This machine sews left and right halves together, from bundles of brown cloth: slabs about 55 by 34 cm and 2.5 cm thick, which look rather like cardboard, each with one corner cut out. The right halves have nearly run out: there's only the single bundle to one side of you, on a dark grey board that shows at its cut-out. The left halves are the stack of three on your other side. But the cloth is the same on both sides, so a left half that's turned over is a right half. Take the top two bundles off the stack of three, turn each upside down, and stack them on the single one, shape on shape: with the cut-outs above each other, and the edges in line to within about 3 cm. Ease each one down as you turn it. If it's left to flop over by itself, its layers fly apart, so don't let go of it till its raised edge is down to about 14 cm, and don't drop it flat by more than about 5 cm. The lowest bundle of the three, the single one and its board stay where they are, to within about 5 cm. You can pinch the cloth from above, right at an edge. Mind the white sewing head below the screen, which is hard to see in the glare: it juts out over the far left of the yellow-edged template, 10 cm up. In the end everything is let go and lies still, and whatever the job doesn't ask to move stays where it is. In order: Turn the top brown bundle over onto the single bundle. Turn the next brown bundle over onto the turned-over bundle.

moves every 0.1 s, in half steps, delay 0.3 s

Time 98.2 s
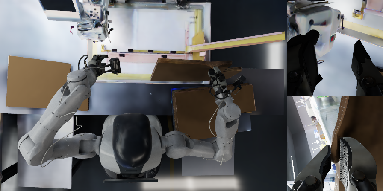C593 R605762286487534593495594465009e626792169 L464752292526579555510554417032e402710195

hold
hold
hold
hold
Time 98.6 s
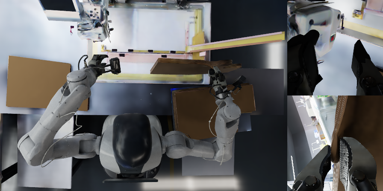C593 R605762286487534593495594465009e626792169 L464752292526579555510554417032e402710195

hold
hold
hold
hold
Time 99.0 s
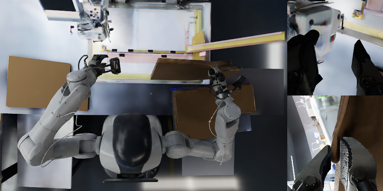C593 R605762286487534593495594465009e626792169 L464752292526579555510554417032e402710195

hold
hold
hold
hold
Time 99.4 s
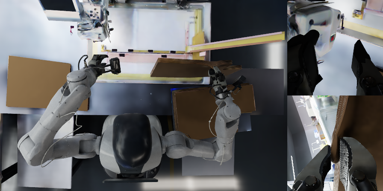C593 R605762286487534593495594465009e626792169 L464752292526579555510554417032e402710195

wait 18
R496500502
R490500503
R474498504
R462498505
R446498506e504502526
R438498509502500498492e504500532
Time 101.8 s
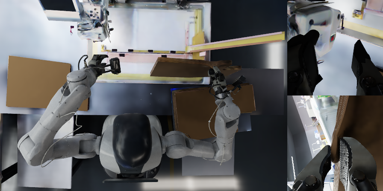C593 R604762286487534593495594465009e626792169 L464752292526579555510554417032e402710195

R419490510
R411492511504500498492
R397498512
R389504513502498496492
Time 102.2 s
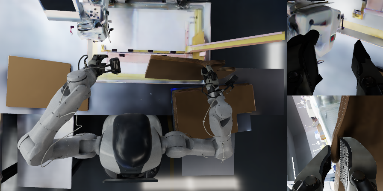C593 R594762288488534593494594465009e627790173 L464752292526579555510554417032e402710195

R393504512
R403504512502498494492
R417502510
R425504510
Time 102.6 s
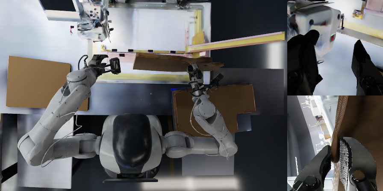C593 R574761290489531594493595468009e628780181 L464752292526579555510554417032e402710195

R442504508500500496492e487432533
R452502506e486438525
R472494502
R482494503
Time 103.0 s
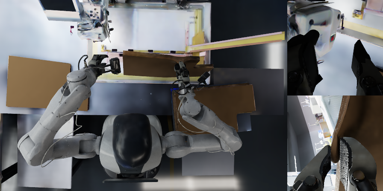C593 R559761292489531595494595468009e627768190 L464752292526579555510554417032e402710195

R492498503
hold
R502498504
R502498504
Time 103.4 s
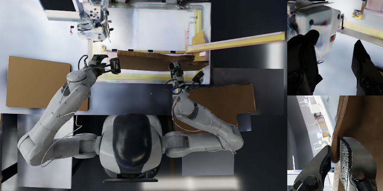C593 R553761292490531595496595469009e626760194 L464752292526579555510554417032e402710195

R502498504
hold
Re497478482
Re491454467
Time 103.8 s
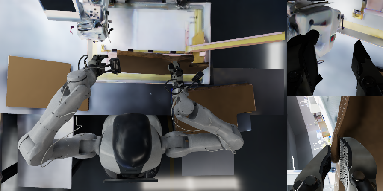C593 R553761293490531595496595469009e625759194 L464752292526579555510554417032e402710195

R502492498e487442457
R504490498e482438453
R502492500e476434452
R502492500e470430448
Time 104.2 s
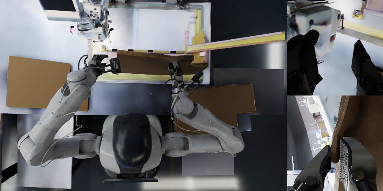C593 R553762293490532594496595468009e624754191 L464752292526579555510554417032e402710195

R510492499e465428442
R514492499e459428441
R516492501e453428441
R514494501e448428444
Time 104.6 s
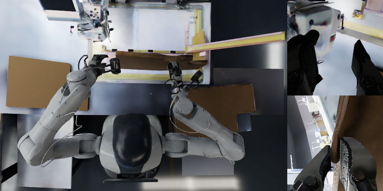C593 R551762293489532594497595468009e620744185 L464752292526579555510554417032e402710195

R516494501e442430444
R514494501e438434447
R512494501e434436451
R510496501e428438453
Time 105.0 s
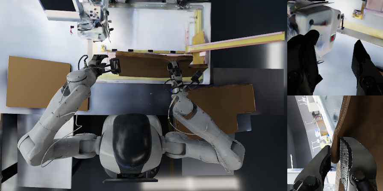C593 R551762293489532594497595468009e614733178 L464752292526579555510554417032e402710195

R510494501e425442458
R508494501e421446460
R508494501e417448464
R508494501e413452467
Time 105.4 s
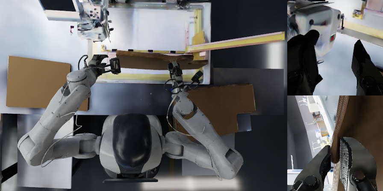C593 R552762293489532594496595468009e604724171 L464752292526579555510554417032e402710195

R506494502e420460472
R504494502
R504496500
R502496500
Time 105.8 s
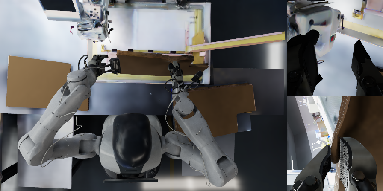C593 R552762293490532594496595468009e594717167 L464752292526579555510554417032e402710195

hold
hold
hold
hold
